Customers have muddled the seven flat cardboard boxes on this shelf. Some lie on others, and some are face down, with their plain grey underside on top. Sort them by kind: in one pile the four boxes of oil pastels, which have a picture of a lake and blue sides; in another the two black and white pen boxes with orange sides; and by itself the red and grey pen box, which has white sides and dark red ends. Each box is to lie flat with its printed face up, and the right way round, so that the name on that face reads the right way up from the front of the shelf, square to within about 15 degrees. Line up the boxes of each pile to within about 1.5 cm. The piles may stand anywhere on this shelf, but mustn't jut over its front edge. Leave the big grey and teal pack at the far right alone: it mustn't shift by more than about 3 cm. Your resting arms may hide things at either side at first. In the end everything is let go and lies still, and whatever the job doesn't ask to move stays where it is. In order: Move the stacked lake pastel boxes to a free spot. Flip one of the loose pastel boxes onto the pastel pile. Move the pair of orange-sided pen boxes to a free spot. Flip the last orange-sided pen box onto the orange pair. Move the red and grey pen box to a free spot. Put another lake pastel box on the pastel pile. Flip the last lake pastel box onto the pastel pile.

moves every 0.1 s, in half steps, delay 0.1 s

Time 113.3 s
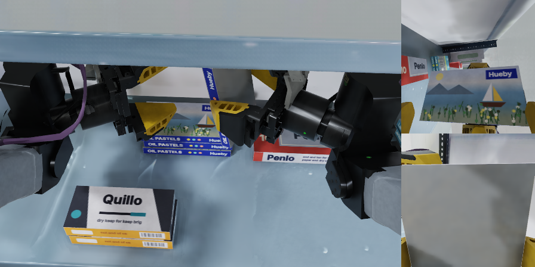C546 R511592365415498552552486584084 L490592366592498540502400490092

R500506502
R500506502
R502504502
R502504502
R500504502
R500504502
R500504502
R504502500487502507490 L506502498500502500500
R506502500475504514490 L514498495500506498500
R510500497466506523490 L517496493502508498500
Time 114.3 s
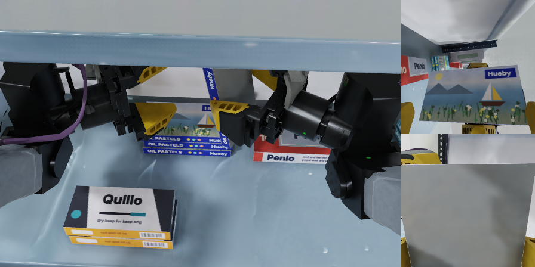C546 R511593366415498553552488584084 L490592366592498540502400490092

R512498497458506527490 L523494492504510496500
R514498497456508531490 L531492490506514494500
R514496499454508534490 L537488487506518494500
R516498499452508534490 L539482483507520491500
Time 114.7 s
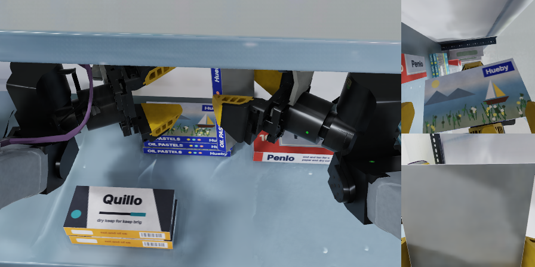C546 R512592364417497556555509583084 L493593365593497537501401490092

R516496499453508536490 L539476481509522491500
R516498499453508536490 L539472481511520491500
R518500499453510536490 L537470481511520491500
R518500501453510538490 L537466481513520491500
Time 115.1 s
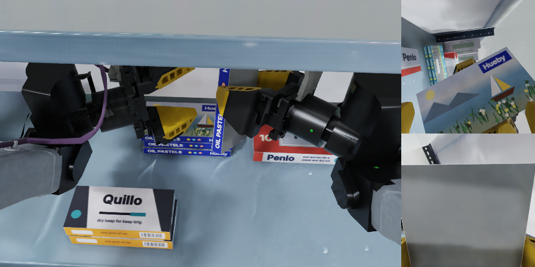C546 R513592363420496559555534577084 L498593364595494530498401489092

R518498501455510538490 L535464483513520491500
R518498503455510538490 L533464485513518491500
R518496501457510537490 L529460488513518491500
R518496501457510539490 L527462488513516491500
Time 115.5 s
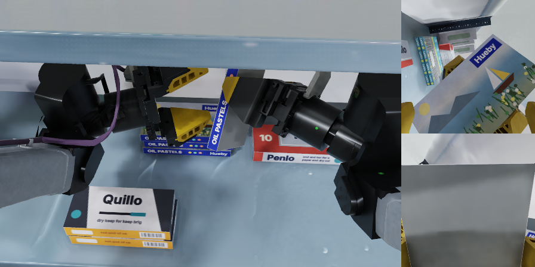C546 R514591361423495564550558565084 L503592362597491523494401487092

R518498501457508539490 L527462488513516491500
R518498501457508541490 L525466488511514491500
R518498501459508541490 L523468490512514493500
R518496501459510541490 L519468492510512493500
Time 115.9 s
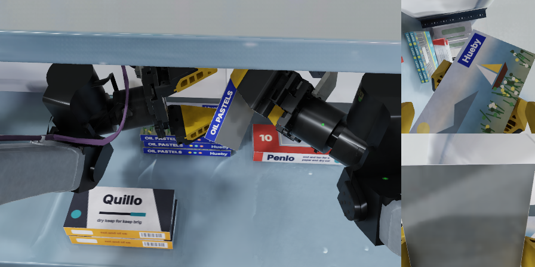C546 R515590360426494567539578549084 L506591360598488518491402485092

R518494501461510541490 L519470492510512493500
R518494501465508537490 L519472490510512493500
R516496501469508535490 L517474493508512495500
R514498501474506528490 L515474493508510495500
